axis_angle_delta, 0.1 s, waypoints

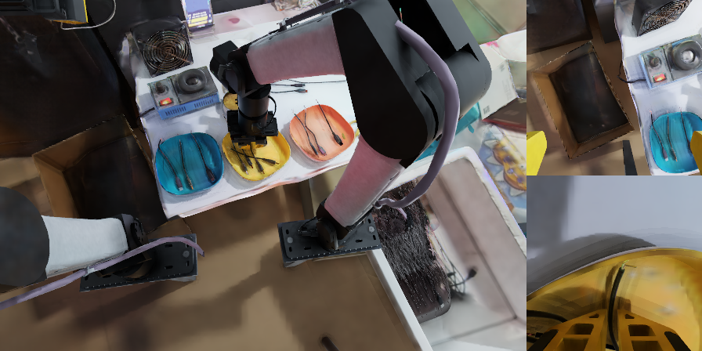R 233 -52 15, 0 0 -100, -4 -100 0, 6. L 278 236 307, 48 0 -88, 0 -100 -1, 94. Camera -80 4 552, 39 -12 -91, -14 -99 7

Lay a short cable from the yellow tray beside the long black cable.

right position: -0.3 -0.2 -0.5; rotation: -0.60 0.80 -0.01 0.8; gripper: 0.0
left position: 0.0 0.0 0.0
